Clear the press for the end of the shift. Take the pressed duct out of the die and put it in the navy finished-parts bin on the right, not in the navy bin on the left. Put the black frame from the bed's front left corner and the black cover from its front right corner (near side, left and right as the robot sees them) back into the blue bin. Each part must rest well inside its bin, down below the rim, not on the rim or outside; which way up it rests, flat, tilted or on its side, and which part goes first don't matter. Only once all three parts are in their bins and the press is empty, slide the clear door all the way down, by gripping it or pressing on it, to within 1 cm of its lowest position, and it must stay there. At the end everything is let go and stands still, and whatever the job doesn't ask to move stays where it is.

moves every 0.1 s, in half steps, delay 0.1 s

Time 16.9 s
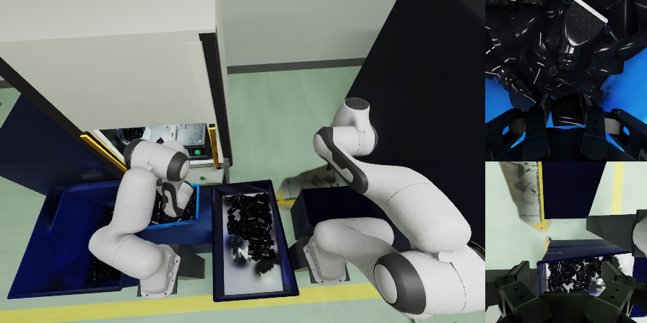C560 R585710370501600496505496400085e592621255 L405826347510598482586501550037e425660345

L495518527507500504490
L496512526508500502490
L496508523506500501490
L497506521506500501490
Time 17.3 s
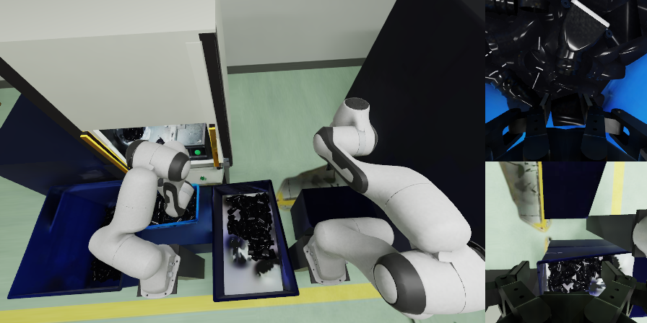C560 R585710370501600496505496400085e592621255 L404827348509598482587501550037e425662346

L497506521
L498506522
L498504520
L497502517
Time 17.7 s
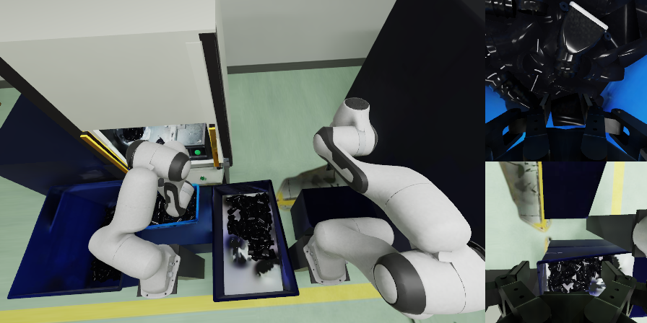C560 R585710370501600496505496400085e592621255 L404828349509598484587500550037e425662346

L497500510
L497500505
hold
hold
